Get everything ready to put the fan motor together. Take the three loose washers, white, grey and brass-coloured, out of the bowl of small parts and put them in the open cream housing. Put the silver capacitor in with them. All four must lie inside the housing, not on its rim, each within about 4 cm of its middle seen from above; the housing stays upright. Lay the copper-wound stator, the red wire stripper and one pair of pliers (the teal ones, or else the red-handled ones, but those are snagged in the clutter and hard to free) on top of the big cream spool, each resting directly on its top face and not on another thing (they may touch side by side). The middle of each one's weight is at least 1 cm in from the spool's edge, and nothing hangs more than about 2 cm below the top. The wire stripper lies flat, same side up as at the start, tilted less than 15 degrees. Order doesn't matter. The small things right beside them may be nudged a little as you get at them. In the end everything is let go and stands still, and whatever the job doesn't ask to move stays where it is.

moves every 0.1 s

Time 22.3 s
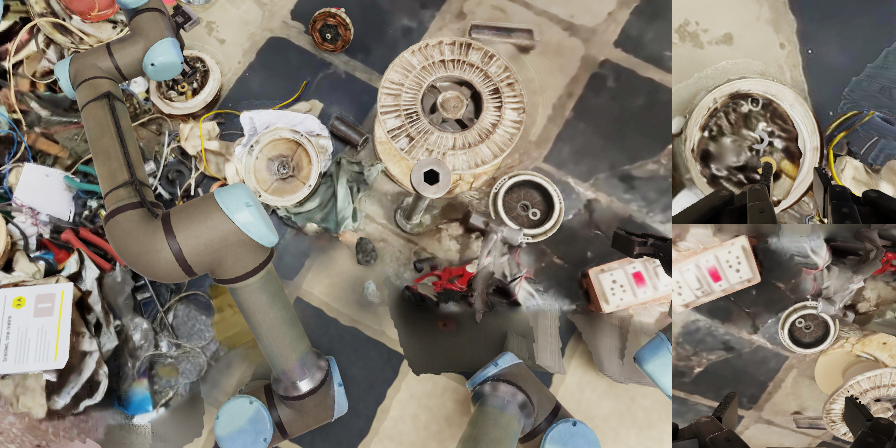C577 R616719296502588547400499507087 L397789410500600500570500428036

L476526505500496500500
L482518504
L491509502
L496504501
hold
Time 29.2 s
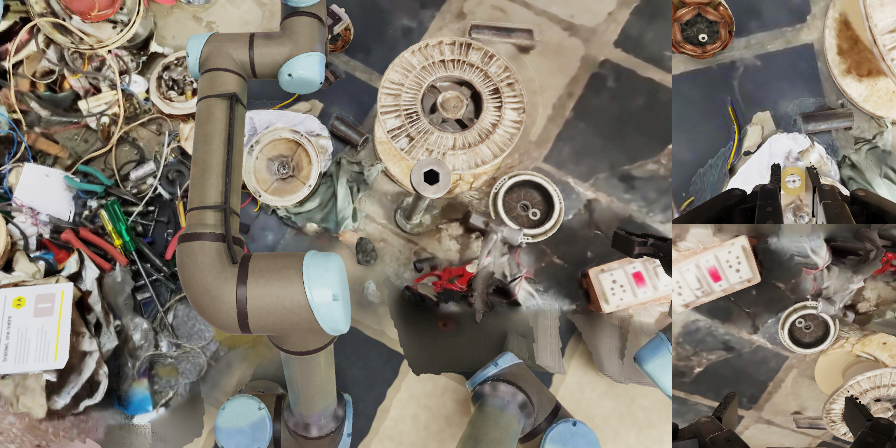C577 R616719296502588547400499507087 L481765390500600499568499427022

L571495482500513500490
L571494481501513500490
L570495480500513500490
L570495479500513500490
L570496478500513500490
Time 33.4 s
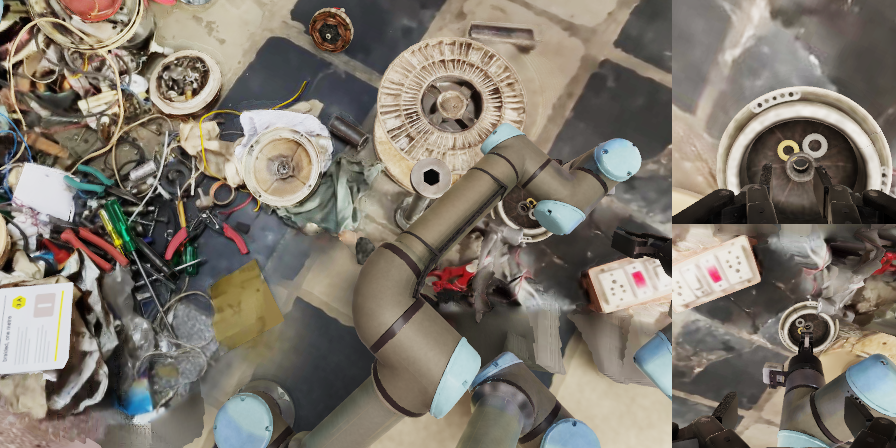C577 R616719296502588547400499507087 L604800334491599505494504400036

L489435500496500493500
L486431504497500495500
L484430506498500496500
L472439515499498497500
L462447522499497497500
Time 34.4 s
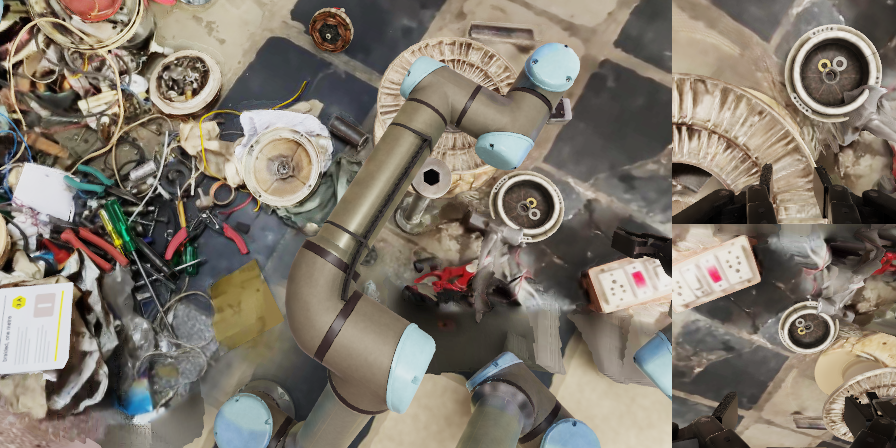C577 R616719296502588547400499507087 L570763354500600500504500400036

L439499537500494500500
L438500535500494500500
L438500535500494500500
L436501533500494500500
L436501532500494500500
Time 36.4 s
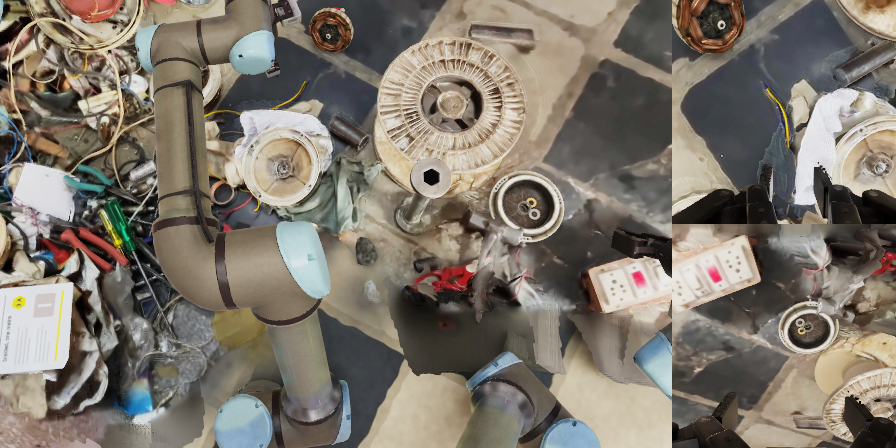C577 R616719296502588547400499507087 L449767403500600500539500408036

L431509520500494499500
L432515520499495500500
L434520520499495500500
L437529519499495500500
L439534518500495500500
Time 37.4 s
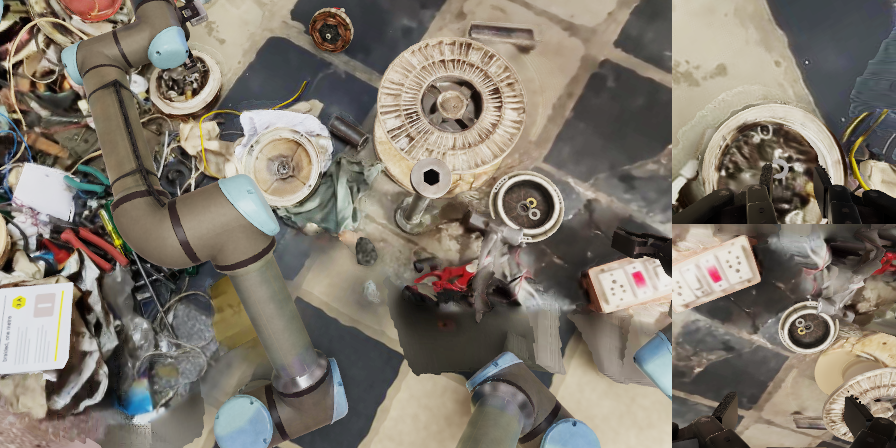C577 R616719296502588547400499507087 L398791418500600500551500414036

L483520505
L492511503
L497507501
L500503500
L500503500
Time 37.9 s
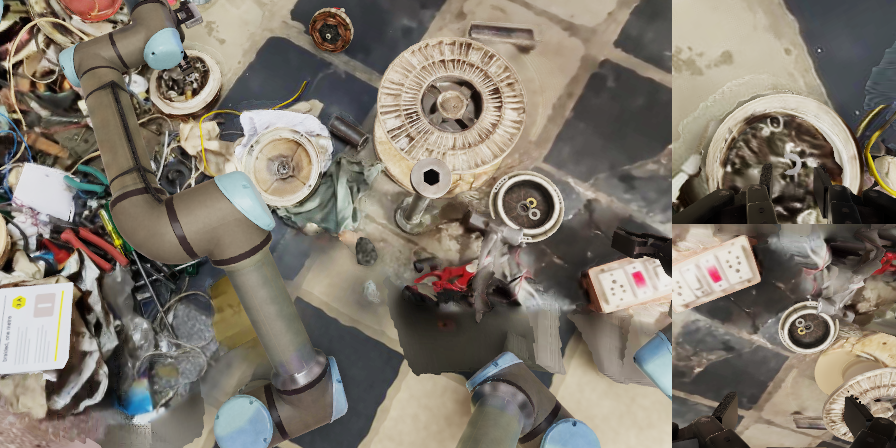C577 R616719296502588547400499507087 L395795419500600500552500414036

L500502500
hold
L500502500
L500502500
L500502500
L500502500
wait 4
L500506500
L500512500
L500519499
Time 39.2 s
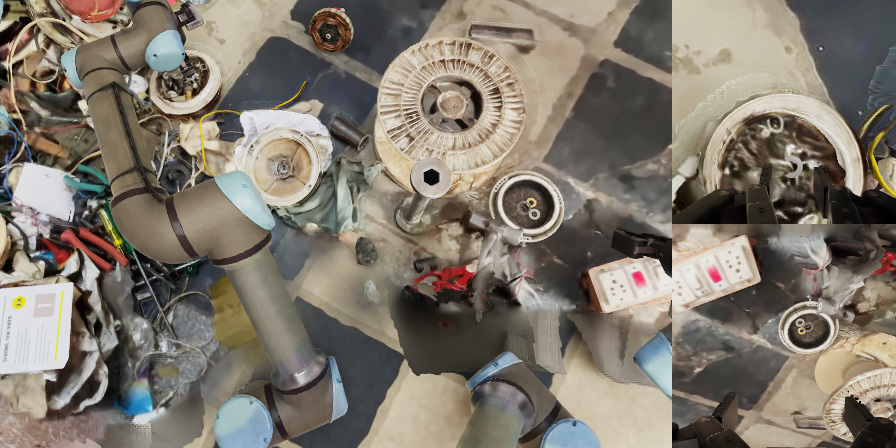C577 R616719296502588547400499507087 L395798419500600500552499414036

L500522499
L500518499
L499512500
L499507499
L500507499
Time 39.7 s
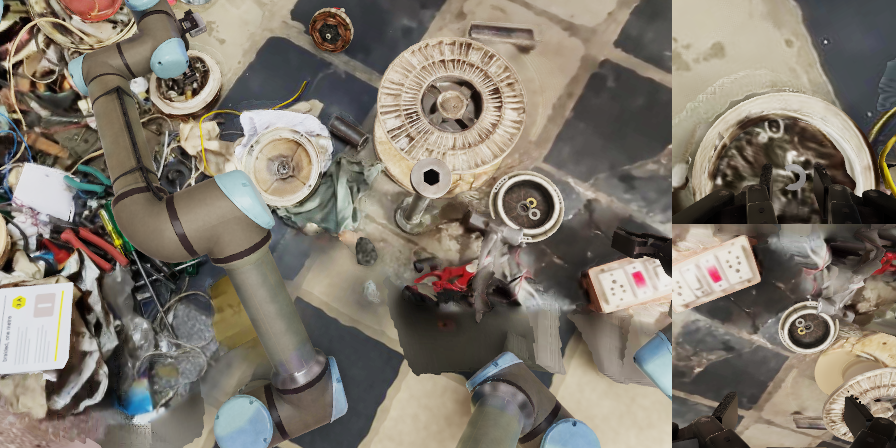C577 R616719296502588547400499507087 L395803419500600499551499414036

L500505499
L500503500
L500503500
L500503500
L500503500
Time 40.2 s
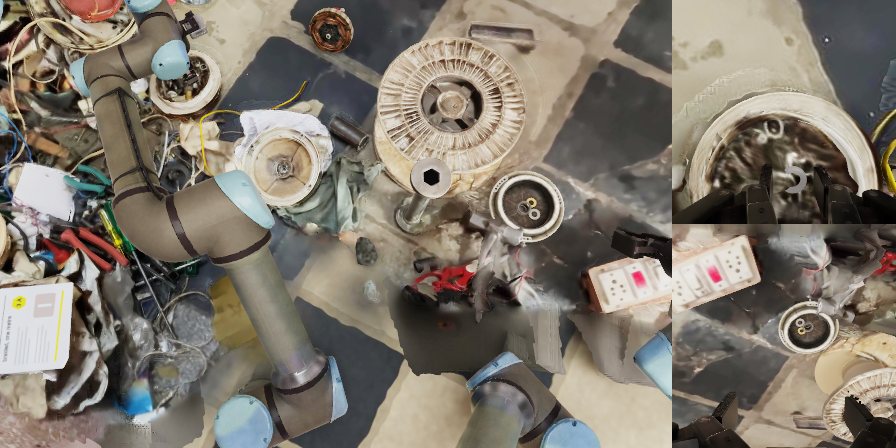C577 R616719296502588547400499507087 L395805419500600499551499414036

L500503499
L500503499
L500503499
L500503499500500500472
L500503499500500500472
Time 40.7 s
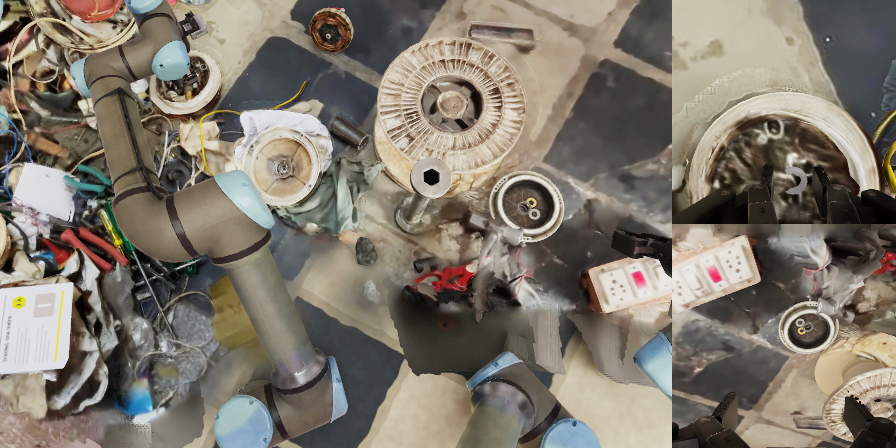C577 R616719296502588547400499507087 L395805419500600500551500414035

L500502499500500500474
L500500500500500500487
L500500500500500500487
L500500499499500500487
hold
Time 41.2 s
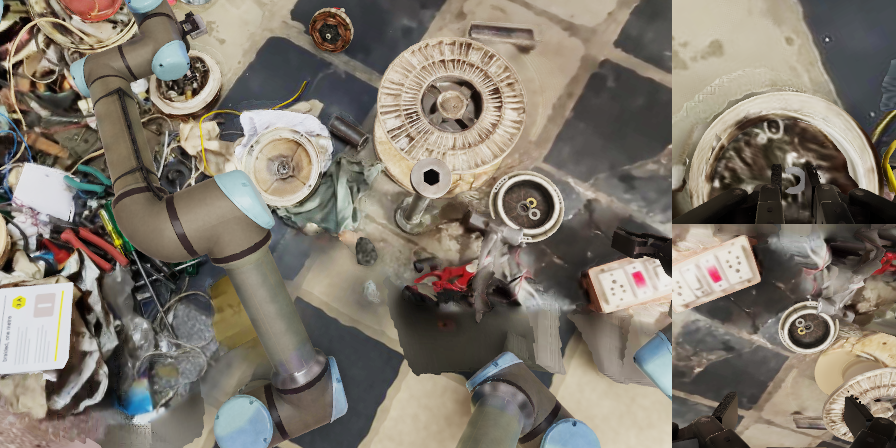C577 R616719296502588547400499507087 L395805419500600500551500414021

hold
hold
hold
L501494500
L501488500
L500479500
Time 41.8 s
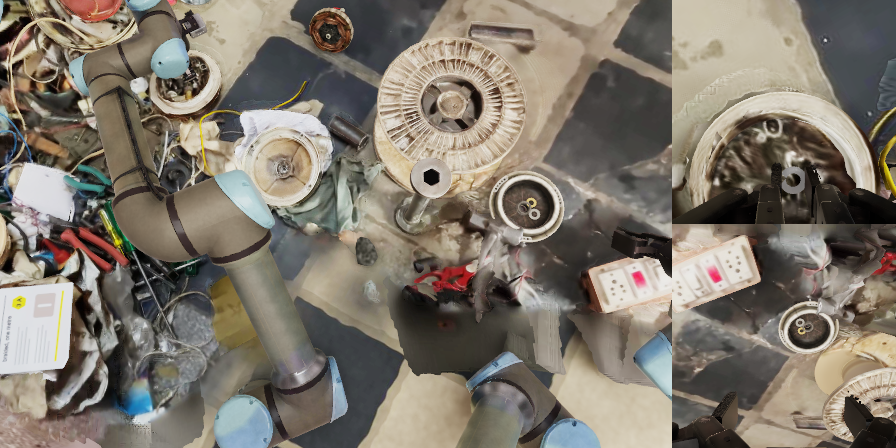C577 R616719296502588547400499507087 L395803419500600499552499414021

L500472501
L500474501
L500480501
L500489500
L500492500
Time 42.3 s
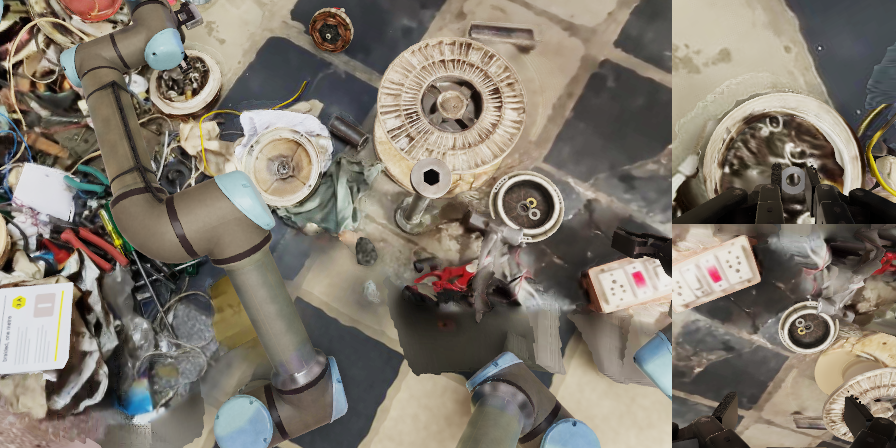C577 R616719296502588547400499507087 L395796419500600499552499414021

L500495500
L500496500
L500497500
L500497500
L500497500
L500497500
L500497501
L500497501
L500498500
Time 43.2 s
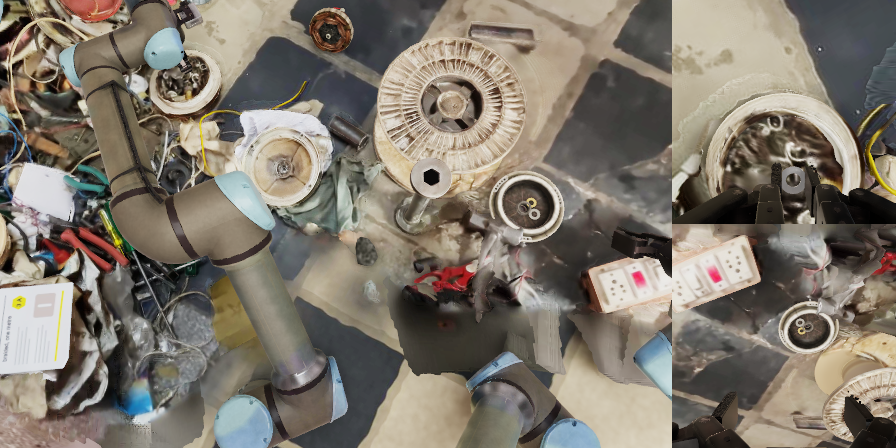C577 R616719296502588547400499507087 L395795419500600499552499414021

hold
hold
hold
hold
L506493499501502500490
L511487497500504500490
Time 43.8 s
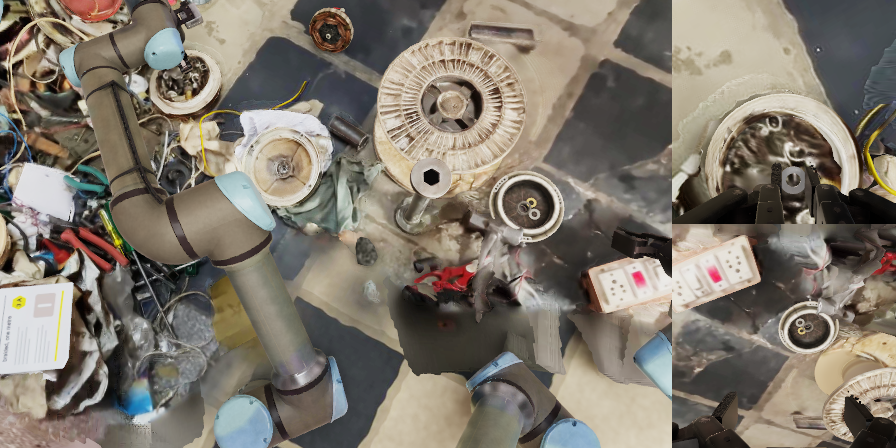C577 R616719296502588547400499507087 L396794419500600500550500414021

L525474493500507499490
L534466490500510499490
L547458486500513500490
L553458485500515500490
L560462483500515500490
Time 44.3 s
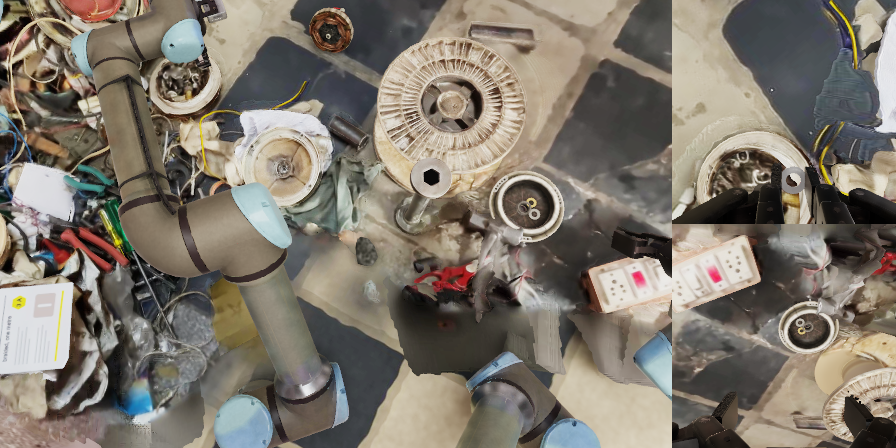C577 R616719296502588547400499507087 L412779414500600499536499407021

L562467482500515500490
L566475480500515500490
L567479480500516500490
L569487480500516500490
L569491480500515500490
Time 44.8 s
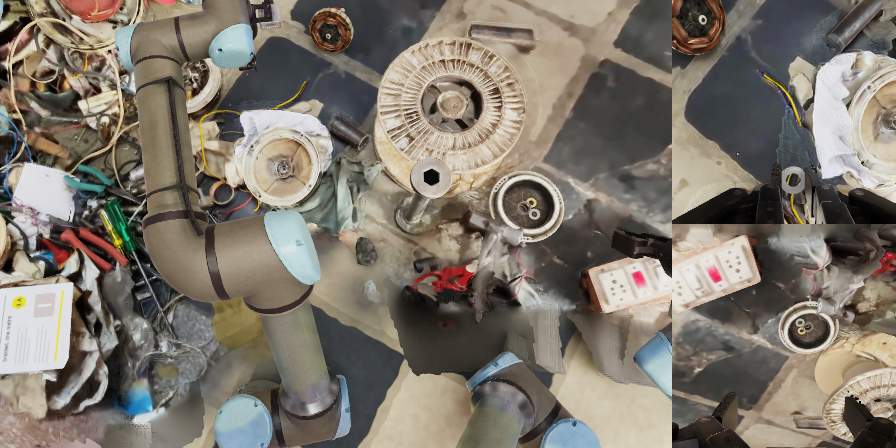C577 R616719296502588547400499507087 L445767404500600500510500401021

L570494480500514500490
L570494480500515500490
L570495480500515500490
L569495479500515500490
L569495479500514500490
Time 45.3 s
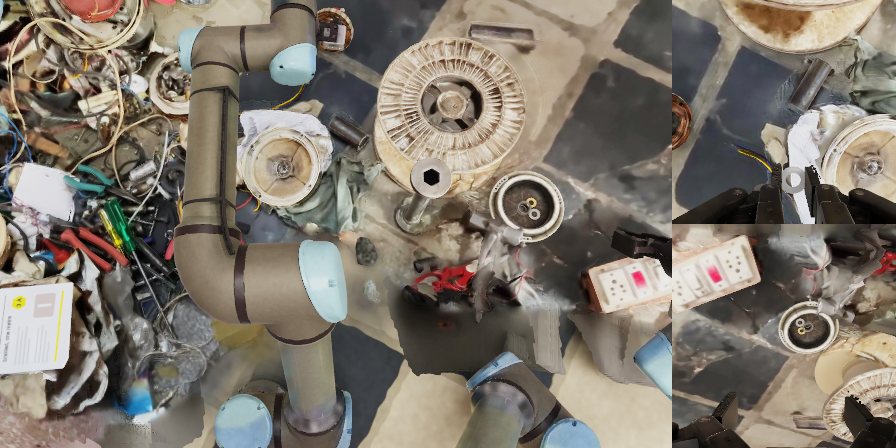C577 R616719296502588547400499507087 L476765395500600500487500401021

L570494480500515500490
L570495479500515500490
L570496478500515500490
L569496476500515500490
L568497475500515500490
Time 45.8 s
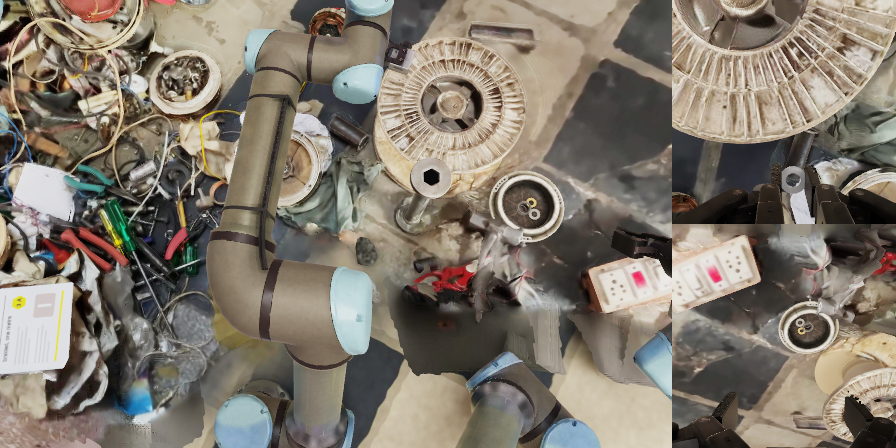C577 R616719296502588547400499507087 L508763384500600500464500407021

L568496474500515500490
L568497474500515500490
L568498472500515500490
L566501471499515500490
L566501469500515500490
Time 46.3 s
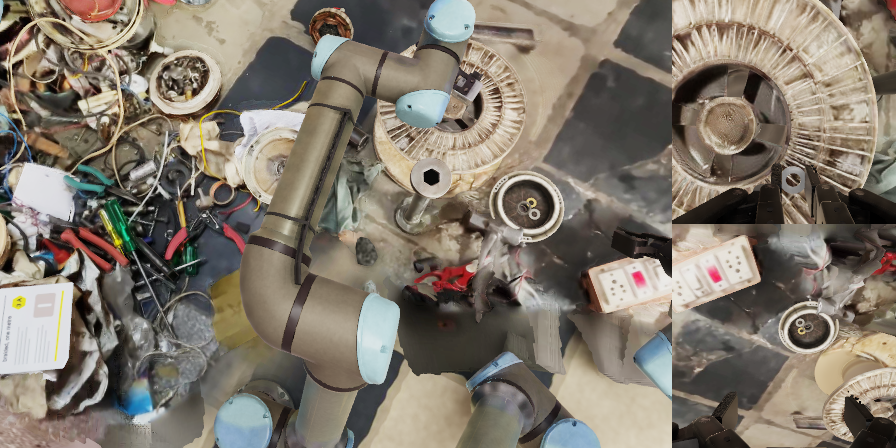C577 R616719296502588547400499507087 L539761371500600500443500418021

L565502468500516500490
L565504466500516500490
L564504466499516500490
L563505464499515500490
L562505462500515500490
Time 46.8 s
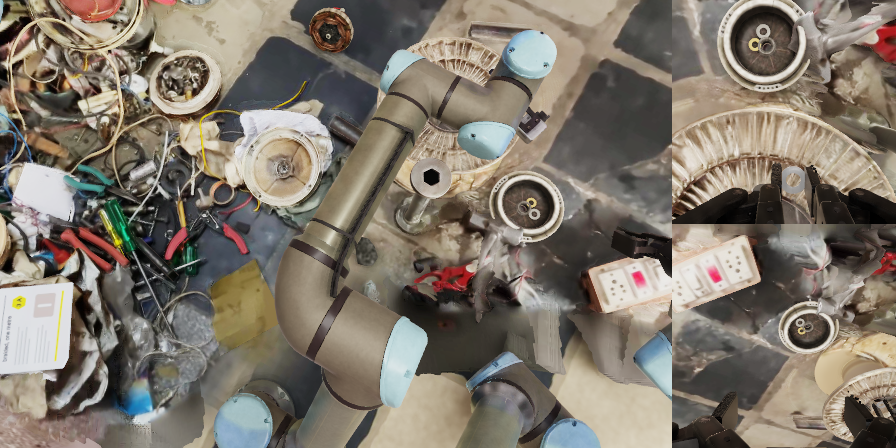C577 R616719296502588547400499507087 L568762355500600500425500434021

L561508461500515501490
L562509462500515501490
L557519464500514501490
L553527465500513501490
L540544471501509503490
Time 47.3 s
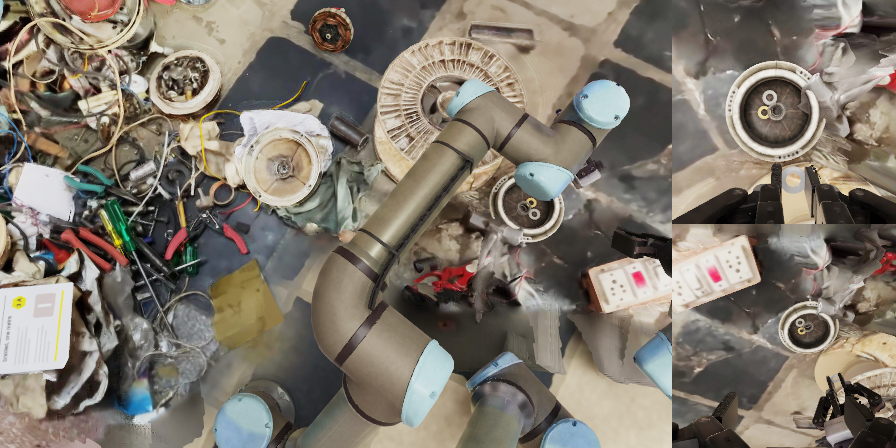C577 R616719296502588547400499507087 L594769338499600500412499452021

L531554475501507504490
L518563482502503504490
L511565486501502504490
L505565488502500505490
L504563488503500506490
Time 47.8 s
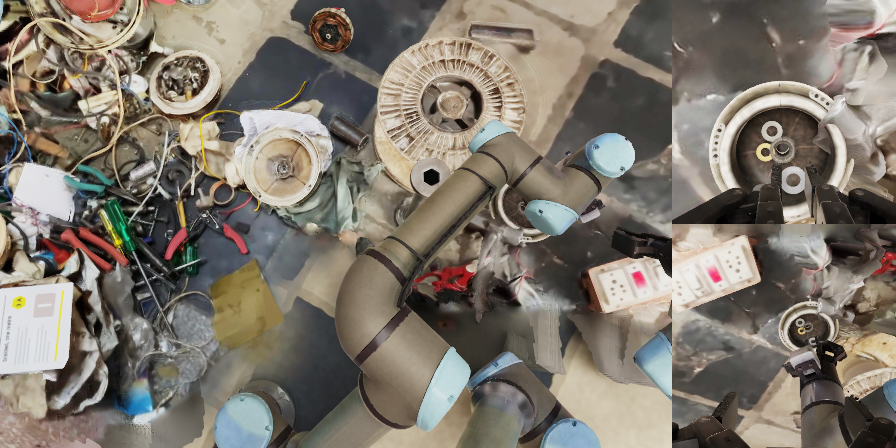C577 R616719296502588547400499507087 L601796330493600504410495456021

L502554487505500509490
L499546488506500511490
L498532492504500509490
L499525496501500504490
L500514499500500501515
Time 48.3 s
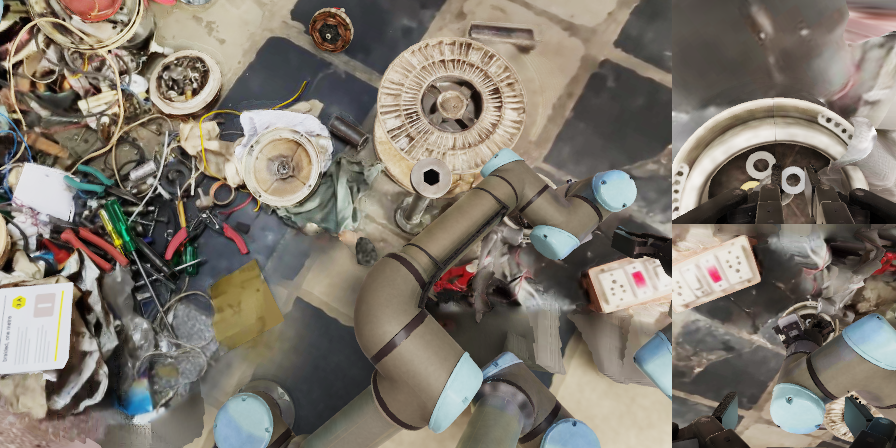C577 R616719296502588547400499507087 L601812326482598510411488456021

L500509499500500500515
L499505500500500501515
L500504500499500500506
L500502500
L500502500
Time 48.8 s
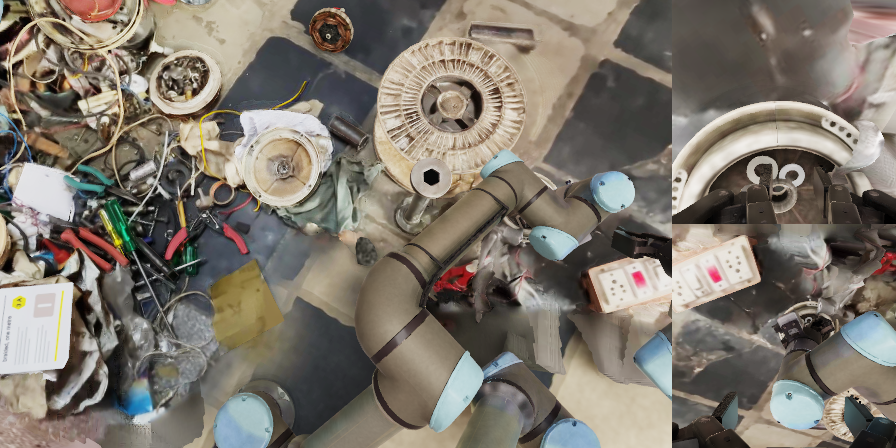C577 R616719296502588547400499507087 L601813326482598510411488456036

L499502500
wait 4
L500493502499500498500
L501484504498500496500
L501464508496500493500
L501451510495501490500
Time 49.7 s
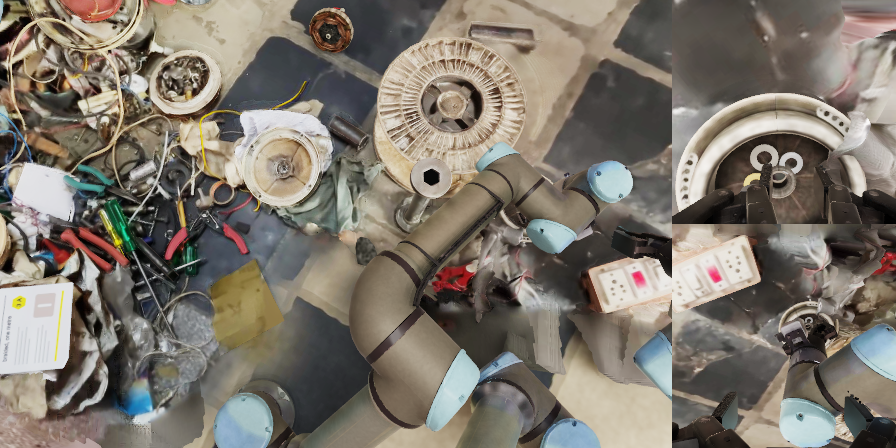C577 R616719296502588547400499507087 L601806328487599506410491456036

L499435513495501491500
L496431512497501493500
L492427515498499496500
L488429515498498496500
L475437523498493496500
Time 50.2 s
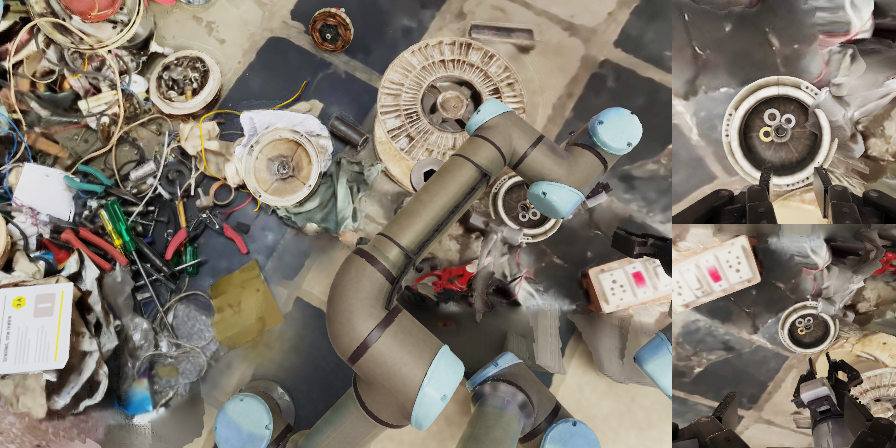C577 R616719296502588547400499507087 L597775334497600501410497456036

L463446528499489496500
L449465536500483498508
L444477538500481499508
L439491539500479500507
L439495538500479499500
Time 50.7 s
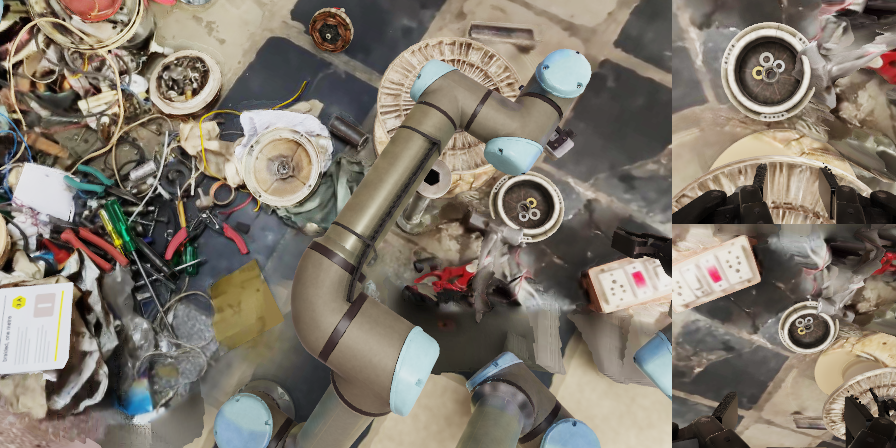C577 R616719296502588547400499507087 L577763349499600499423499436044

L438498537500479500500
L437497536500479500500
L434498530500479500500
L432499525500478500500
L429500517500478500500
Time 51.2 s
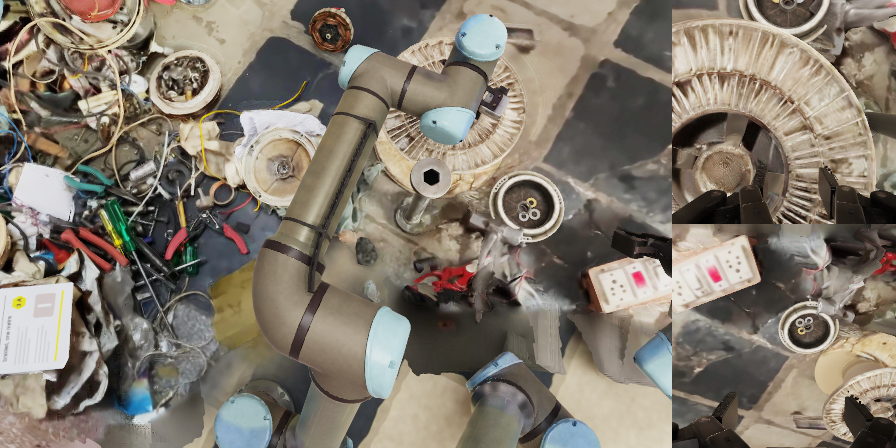C577 R616719296502588547400499507087 L547763365500600499449499414044

L429500512500478500500
L427501504501478500500
L428501499501479500500
L428501492500479500500
L429501488500480500500
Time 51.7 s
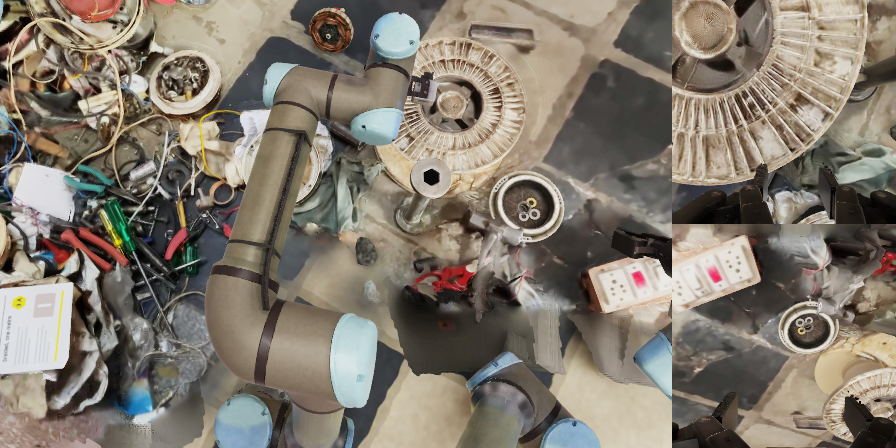C577 R616719296502588547400499507087 L511764366500600499484499401044

L430502483500480500500
L430503479500481500500
L431504476500482500500
L432504473500482500500
L433504472501483500500
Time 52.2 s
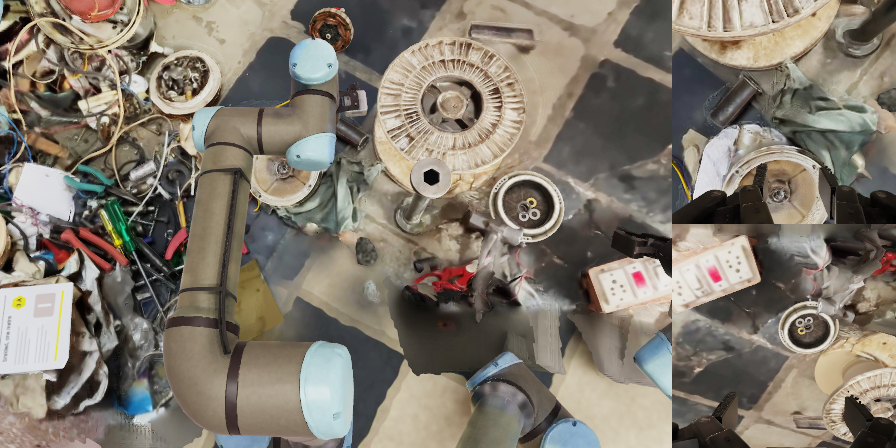C577 R616719296502588547400499507087 L479766356500600499514499401044

L433503471500482500500
L433503472500483500500
L434503472500482500500
L433504472501483500500
L433505471500482500500
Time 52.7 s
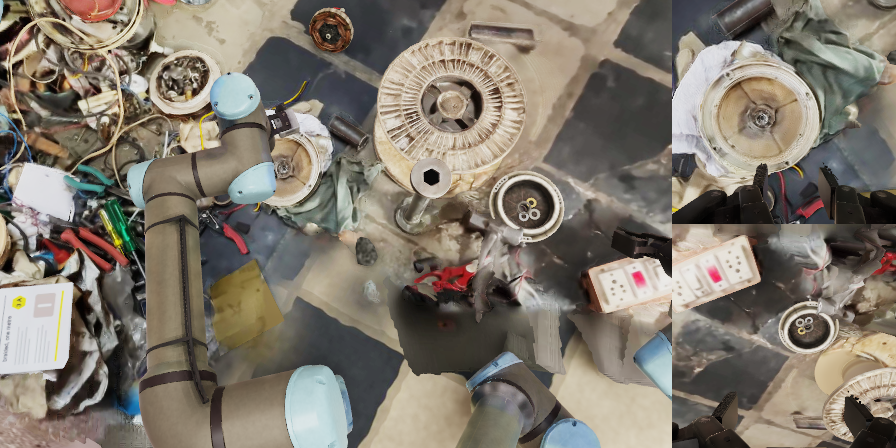C577 R616719296502588547400499507087 L448768344500600500541500409044

L433509471499483501500
L435512472499483502500
L436519473498484503500
L437524473497484504500
L440531474495485505500
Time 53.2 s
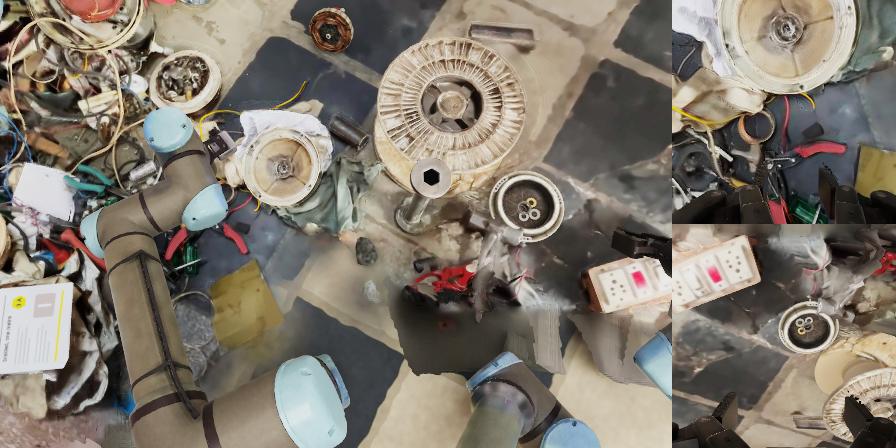C577 R616719296502588547400499507087 L419775331497600496563499422044

L444535475494485506500
L454535480494488506500
L462532483495490506500
L474524489496494504500
L482517492497495503500
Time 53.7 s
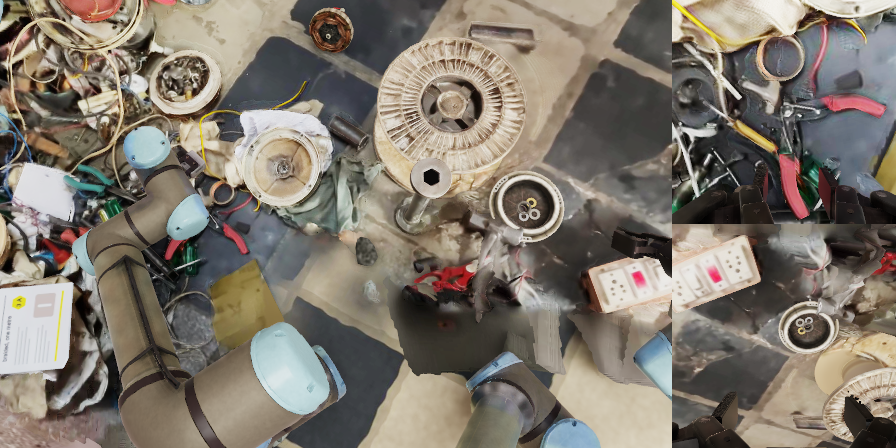C577 R616719296502588547400499507087 L400789323489599488575500434044

L492508496
L497503498
hold
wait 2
L499509499
L497517498
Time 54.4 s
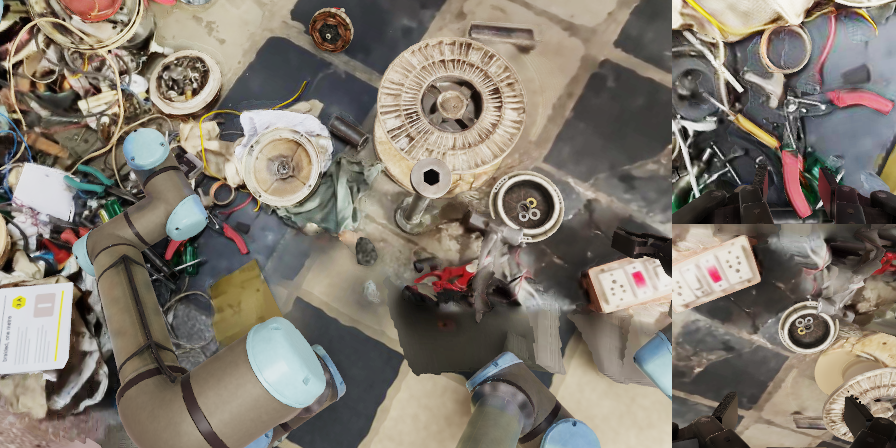C577 R616719296502588547400499507087 L399790323489598487576500435044

L496533495
L495541494
L496540494
L496532496
L497523497
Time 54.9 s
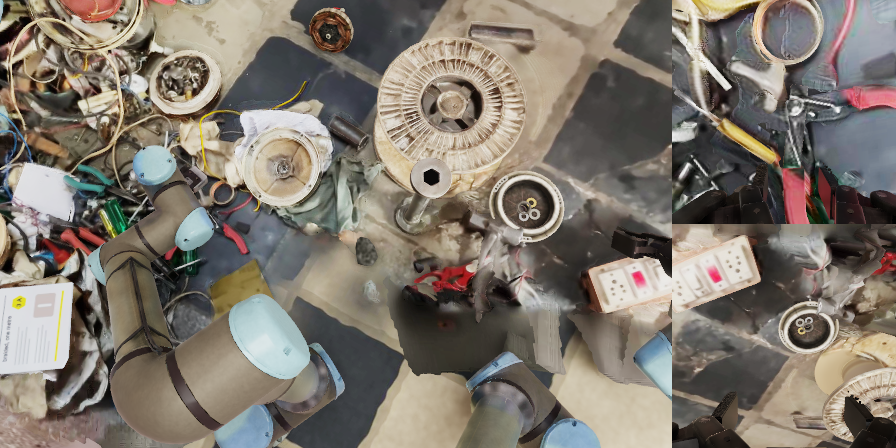C577 R616719296502588547400499507087 L397807321489598487576500435044

L498520497
L498515497
L499512497
L499507498500500500461
L500503499500500500461
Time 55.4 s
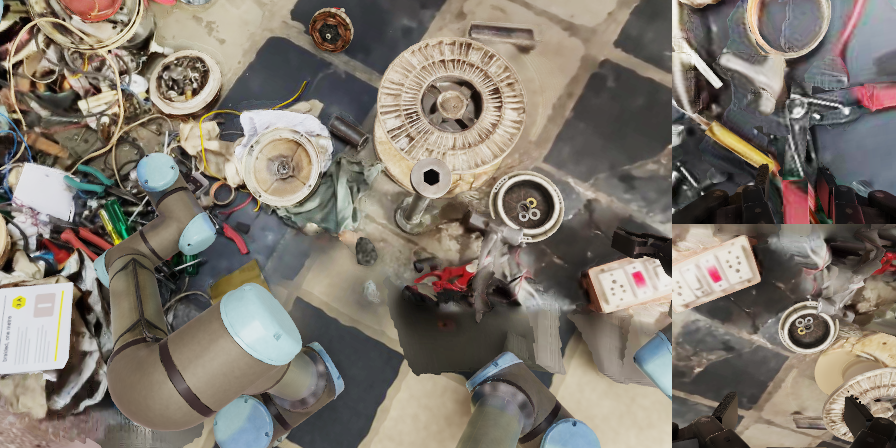C577 R616719296502588547400499507087 L396812320489598487576500435033

L500500500500500500463
L500500500500500499480
L500494500500500499482
L501487501500500500482
L501474502500500501482
